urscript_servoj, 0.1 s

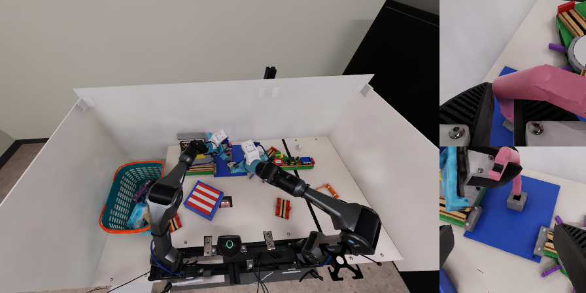R joints 44 84 -70 -30 40 42, 356 -41 222, 70 25 -67, 34 -94 0, 89. L joints -19 115 -91 -62 35 93, 500 2 162, 49 -69 -53, -86 -46 -21, 16. Camera -68 77 866, 62 -3 -79, -7 -100 -1
servoj([0.7669, 1.4674, -1.2289, -0.5209, 0.6961, 0.7286]) # right
rq_move(10) # right
servoj([-0.3324, 2.0134, -1.5851, -1.0798, 0.6118, 1.6220]) # left
rq_move(211) # left

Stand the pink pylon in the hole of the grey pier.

rq_move(8) # right
servoj([-0.3443, 2.0194, -1.5801, -1.0575, 0.6032, 1.6005]) # left
rq_move(253) # left
